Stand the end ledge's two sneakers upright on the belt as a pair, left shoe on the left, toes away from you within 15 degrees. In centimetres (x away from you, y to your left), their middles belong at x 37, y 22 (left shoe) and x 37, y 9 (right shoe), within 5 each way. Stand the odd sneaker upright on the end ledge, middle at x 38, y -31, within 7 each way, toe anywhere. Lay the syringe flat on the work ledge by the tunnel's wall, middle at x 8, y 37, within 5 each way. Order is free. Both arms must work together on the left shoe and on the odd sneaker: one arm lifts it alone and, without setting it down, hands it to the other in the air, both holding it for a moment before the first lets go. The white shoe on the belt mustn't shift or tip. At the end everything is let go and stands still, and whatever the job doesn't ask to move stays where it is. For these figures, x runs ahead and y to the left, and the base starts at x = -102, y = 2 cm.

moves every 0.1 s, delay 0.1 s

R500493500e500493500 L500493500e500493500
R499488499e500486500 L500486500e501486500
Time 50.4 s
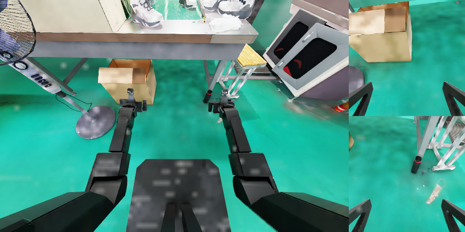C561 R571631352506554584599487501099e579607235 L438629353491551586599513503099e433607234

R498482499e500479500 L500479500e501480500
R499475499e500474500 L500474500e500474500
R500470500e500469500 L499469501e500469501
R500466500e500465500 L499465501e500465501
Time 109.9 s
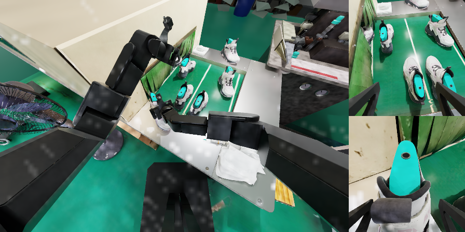C561 R474629342453550572584500555091e565580292 L498569373550561562578500437079e426574291

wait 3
R499499500500500500460
R500499500500500500460
R500499500500500500460
R500499500500500500466
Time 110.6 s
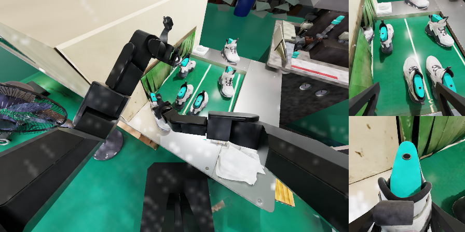C561 R474629342453550572584500555056e565580292 L498569373550561562578500437079e426574291

R500499500500500500470
R500499500500500500470
R500499500500500500470
R501487498
R502475496
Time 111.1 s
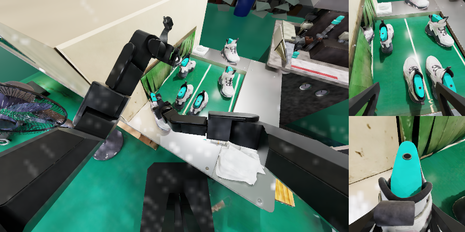C561 R474629342453551572584500554054e565580292 L498569373550561562578500437079e426574291

R509458490501495501490 L507496494501505499500
R514441486503490503490 L513493488502510499500
R533440484506484504490 L523488478503517498500
R544447482507480505490 L530484471504522496500
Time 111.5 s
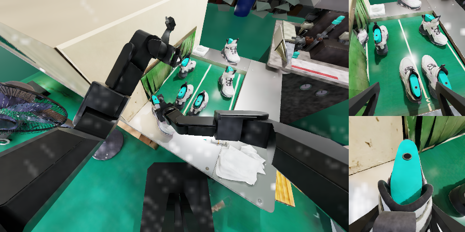C561 R480623334450556565580502560054e575577292 L502568369557559556571499429079e426574291

R558466477506478505490e587469481 L531485465504525497500
R563477476506478506490e585468471 L530490462503526498500
R566475483507482509490 L525502458501526501500
R567473487508483510490 L522511454500526503500
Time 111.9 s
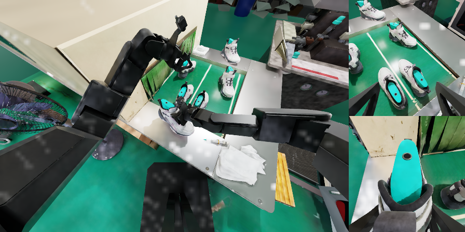C561 R501617322427550548556502583054e605565286 L515564354578554533540499408079e426573292

R566470493509484512490 L516523451499525506500
R568470500510484512490 L512530448499525508500
R570474510509487511490 L509534448499523509500
R571478514508489510490e526470478 L509534449499522509500
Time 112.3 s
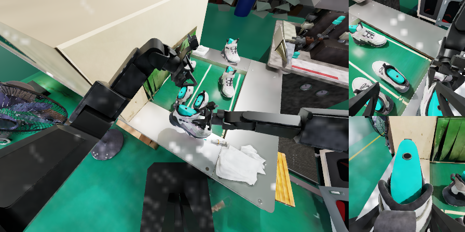C561 R526611312409531526529505596054e626551274 L522572334580560504504501400079e425572292

R554482515506493507490e516481484 L507526460500517506500
R538483518504499506490 L505518473500511504500
R518484513504500504490 L502509486500505502500
R506484509503500503490 L502504492e497495502
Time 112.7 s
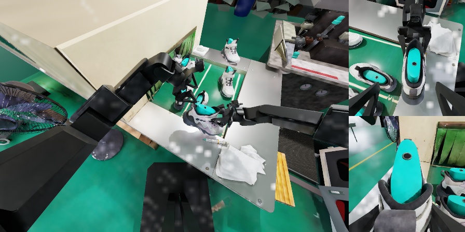C561 R544610314404523517518503598054e631545269 L524581321574566489484501401079e425573292

R502482509503501503490 L501501495e497495502
R502483509503501502490 L499502497
R501482509503501502490 L499498500
R501482509503501503490 L500497500
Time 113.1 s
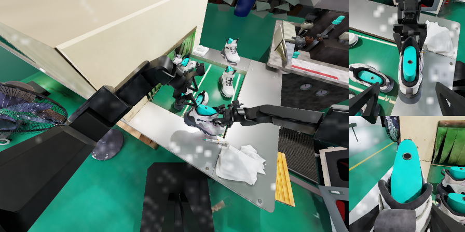C561 R545610314404523516517503598054e632545269 L524583320574566487483500402079e425572292

R500482509503501503490 L500497500
R499486507503500502490
R498492501
R498497498
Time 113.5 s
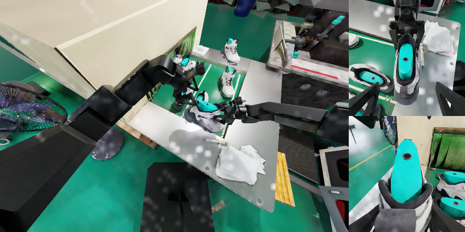C561 R545606316404521518519501598053e632544269 L524582320574566487482500402079e425572292

R500499498
hold
hold
hold
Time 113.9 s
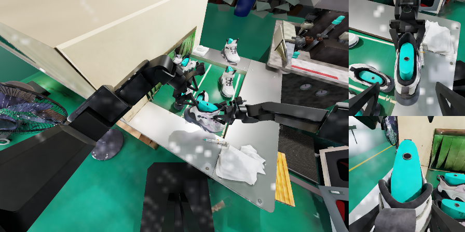C561 R545605316404520518518500598053e632544269 L524582320574566487482500402079e425572292

B500500494
B500501489
B500501483
B500501481
B499501479
B499502479
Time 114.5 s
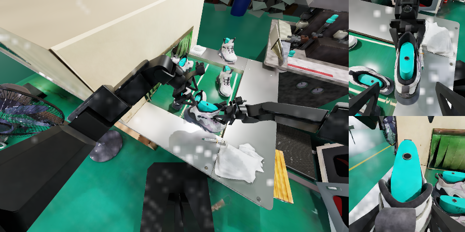C561 R545605316404520517518500598053e632544269 L524582320574566487483500402079e424572292

B499502480
B499502480
B499502480
B499502480
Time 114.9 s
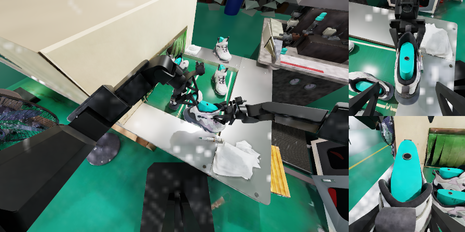C561 R545605316404520517518500598053e632544269 L524582320574566487482500402079e425572292

B499502479
B498503479
B498503479
B498503480
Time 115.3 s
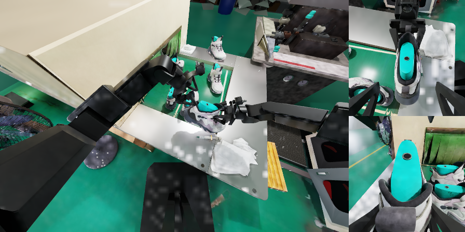C561 R545605316404520517518500598053e632544269 L524582320574566487482500402079e424572292

B499502480
B499502480
B499502480
B499502480
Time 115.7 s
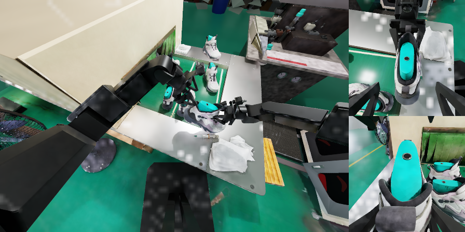C561 R545605316404520517518500598053e632544269 L524582320574566487482500402079e424572292

B498503480
B498503479
B498503480
B498502479
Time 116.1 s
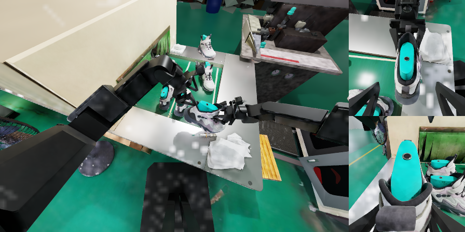C561 R545605316404520517518500598053e632544269 L524582320574566487482500402079e425572292

B499502479
B499502480
B499502480
B498502480
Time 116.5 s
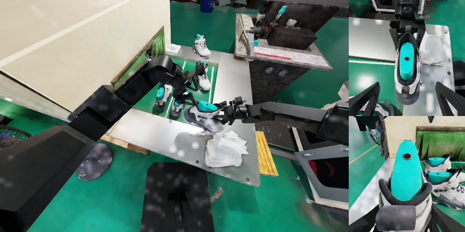C561 R545605316404520517518500598053e632544269 L524582320574566487482500402079e424572292

B498502480
B498503479
B498503479
B499503479
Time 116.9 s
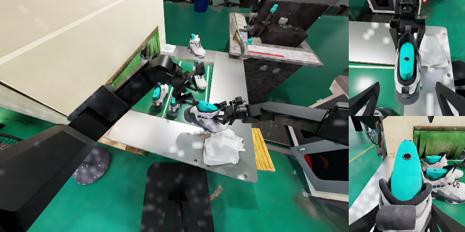C561 R545605316404520517518500598053e632544269 L524582320574566487482500402079e425572292

B499502480
B499502480
B498502480
B498502480
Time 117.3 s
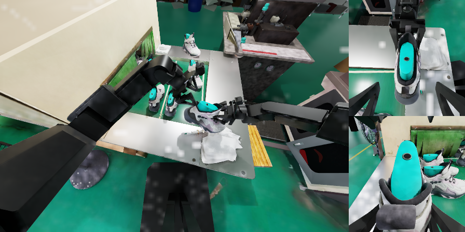C561 R545606316404520518518500598053e632544269 L524582320574566487482500402079e424572292

B498502480
B498502480
B498503479
B498503479
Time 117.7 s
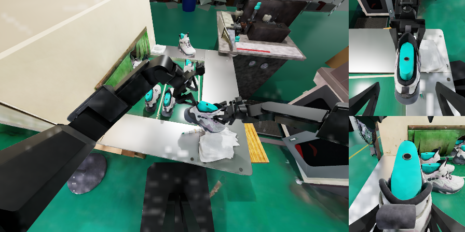C561 R545606316404520518518500598053e632544269 L524582320574566487482500402079e424572292

B498503479
B499502480
B499502480
B499502480
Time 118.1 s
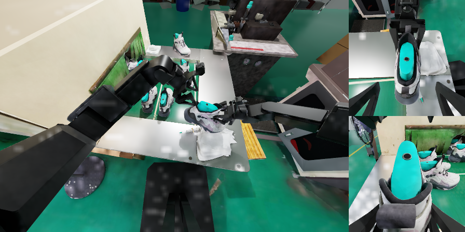C561 R545606316404520518518500598053e632544269 L524582320574566487482500402079e424572292

B498502480
B498502480
B498502479
B498502479
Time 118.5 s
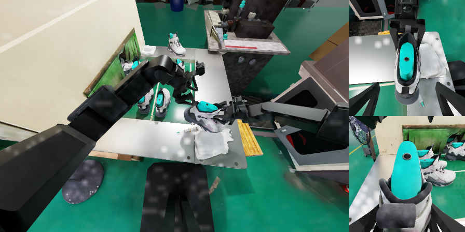C561 R545606316404520518518500598053e632544269 L524582320574566487482500402079e425572292

B498502479
B498502480
B498502480
B498503480
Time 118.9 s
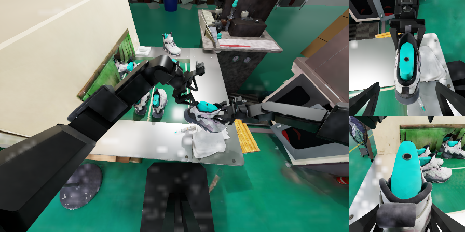C561 R545606316404520518518500598053e632544269 L524582320574566487482500402079e424572292

B498503480
B498503479
B498502479
B498502480
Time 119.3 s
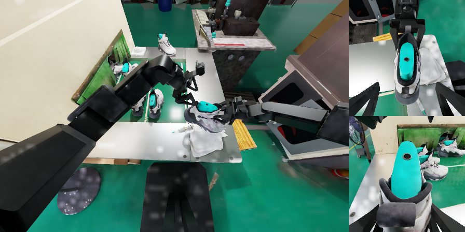C561 R545606316404520517518500598053e632544269 L524582320574566487482500402079e424572292

B498502480
B498502480
B499502480
B499502480
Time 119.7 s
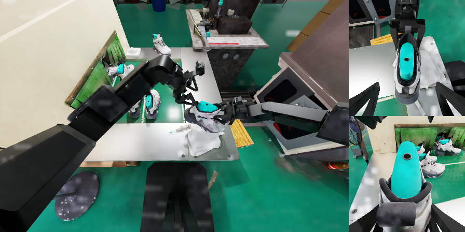C561 R545606316404520517518500598053e632544269 L524582320574566487482500402079e424572292

B498502480
B498502479
B498502485
B499502491
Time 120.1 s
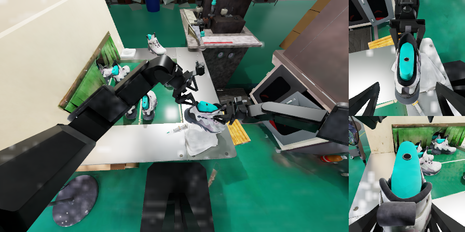C561 R545606316404520517518500598053e632544269 L524582320574566487482500402079e424572292

hold
hold
hold
hold
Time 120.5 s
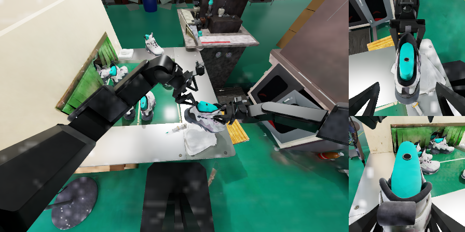C561 R545606316404520517518500598053e632544269 L524582320574566487482500402079e425572292

L508507499499501500500
L515514498
L526526496
L533533493497501500500
L531533491496501500500
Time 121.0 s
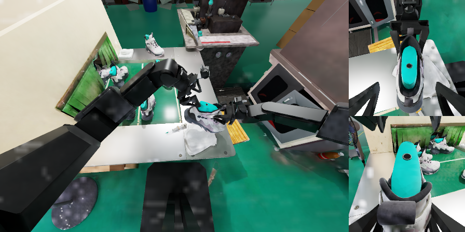C561 R545606316404520517518500598053e632544269 L530587319574566487482502402079e429574292

L525528494497500501500
L517519497
L512516497
L507511498
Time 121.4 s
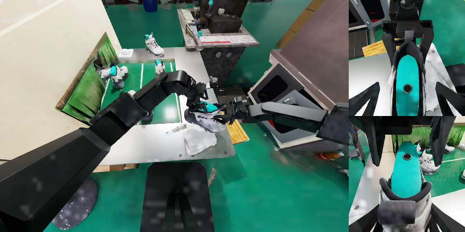C561 R545606316404520517518500598053e632544269 L539595317574566485481500402079e437578291

L503508498
L502505499
L502505499
L502504499
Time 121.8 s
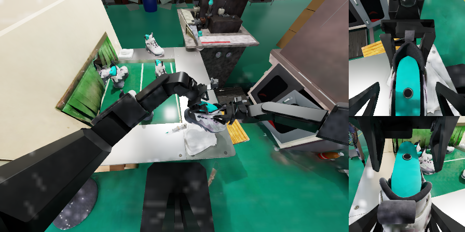C561 R545606316404520517518500598053e632544269 L540596317574566485481499402079e438579291

L502503498
L501502499
hold
hold
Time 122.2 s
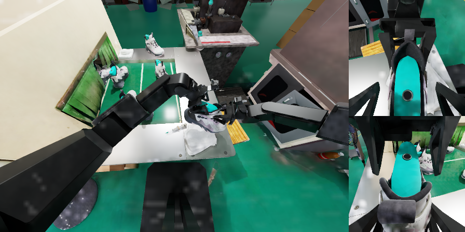C561 R545606316404520517518500598053e632544269 L540597317574566485481499402079e439579291

hold
hold
L500499500500500500460
L500499500500500500460
L500499500500500499460
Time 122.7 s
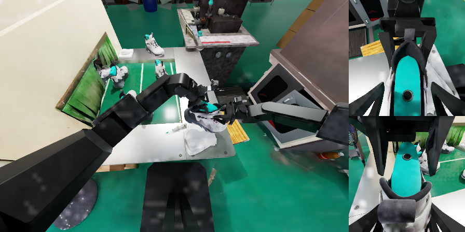C561 R545606316404520518518500598053e632544269 L540597317573566485481499402055e439580291

L500499500500500499469
L500498501500499500479
L500498501500500500480
R499498500 L500497501500500500480
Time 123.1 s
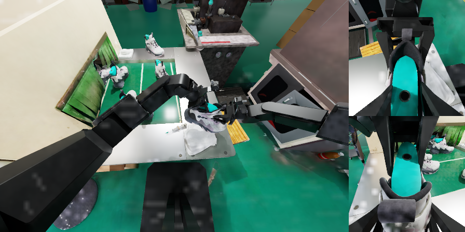C561 R545606316404521518518500598053e632543269 L540598316574566484480499402035e439580291

R499498499 L500498501
R499499500 L500498501
R499499500 L500498501
L500498501
R499498500
R499498500
R499498500
hold
R499499500500500500540
R500499500500500500540
R501501500500500499533 L500498500
R505509499498501497513 L503488499502501496490
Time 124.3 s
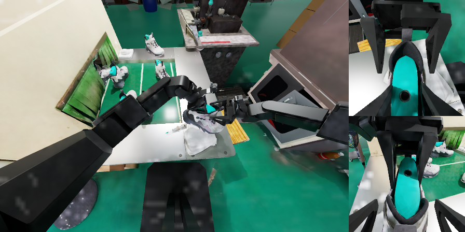C561 R544603316403518517517499598085e632543269 L540601317571568484482496402035e439580291

R516507496498501497500 L503487500502501496490
R527502495 L501489501502500498490
R551499492499503495500 L500493501
R567498491499505493500 L500495501
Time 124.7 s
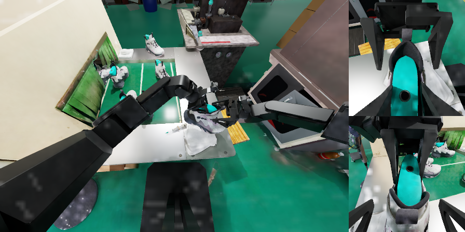C561 R548602314403518516516501599091e634541266 L540599316573567484481497402035e439580290

R577499490498509488500 L500497502
R577503489497511484500 L499498502
R576504484495512481500 L500499513500494500490
R573505482494514479500 L501500524501489500490
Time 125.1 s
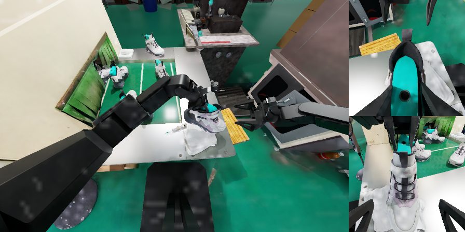C561 R576601310409533525527500596091e642529253 L540598317573566485482498402035e439580290

R568504480492514480500 L502502544501481500490
R563503479491513481500 L506504554499475499490
R546502485494510486500 L509504560498472500490
R532501489496507491500 L511503558498473499490
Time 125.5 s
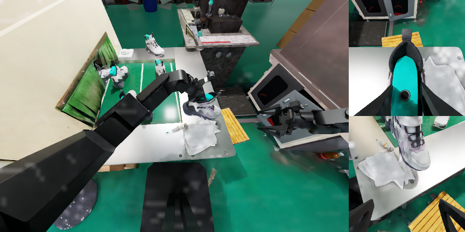C561 R601603304428559535544500590091e646518239 L540599336574567510513500401035e441580291

R514501493497503496500 L513503558500473499490
R507500496 L512501560500472500490
R505500498 L511505554499475500490
R505501497 L512509548500478500490
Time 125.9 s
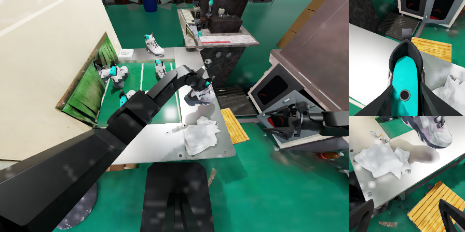C561 R606603302432564536547500588091e647515236 L542601361564566539552500415035e451580292

R505501498 L509520528500487500490
R505501498 L507529510499495500490
R504500498 L499533497500499499490
R503500499 L496534489503501498490
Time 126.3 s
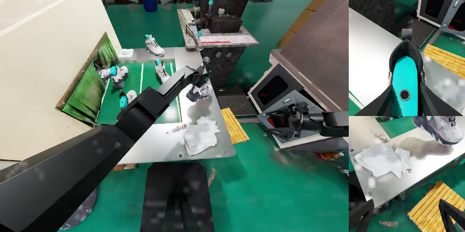C561 R606604302432564536547500588091e647515236 L543607373558563551566499425035e458579294

R502500499 L491529482505501495490
L484525481507501494490
L482517483508501493490e472516482
L485512485508501494490e475511486
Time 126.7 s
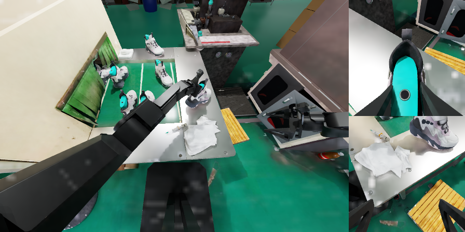C561 R607604301433564536547500588091e647515236 L540617368564553555566498425035e454586287

L490510486507501495490
L491512486505501496490
L496511487504502497490
L496510489503502499490
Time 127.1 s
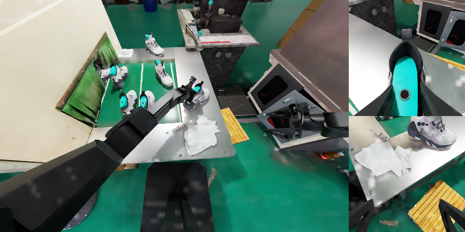C561 R607604301433564536547500588091e647515236 L534621365568542560567499426035e447589283

L499508491
L501506493
L502506493
L501506493
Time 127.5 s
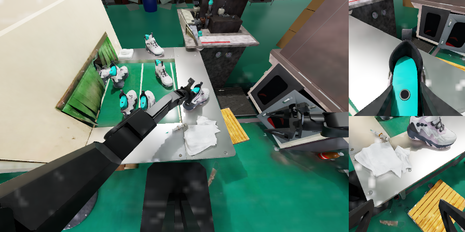C561 R607604301433564536547500588091e647515236 L533621364569540561567499425034e446590281

L501506493
L502506493
L502505494
L501505495
L500505496
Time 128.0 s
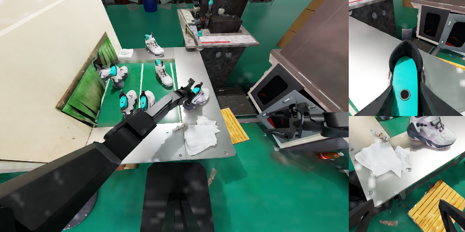C561 R607604301433564536547500588091e647515236 L533621364569540561566500425034e445590281

L500505496
L500504497
L500503498
L500501500499500500536
L500499501499500500536
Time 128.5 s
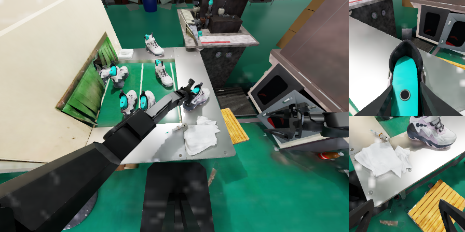C561 R607604301433564536547500588091e647515236 L533622363569540561566500425038e445590281

L500498502499499500529
L498502503499498501509
L492497498
L486490493
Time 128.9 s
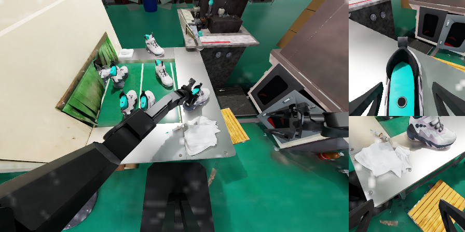C561 R607604301433564536547500588091e647515236 L535620363570539560565501424069e444590280

L474476483
L459474476497498500500
L452481467496499502500
L454488462496501504500
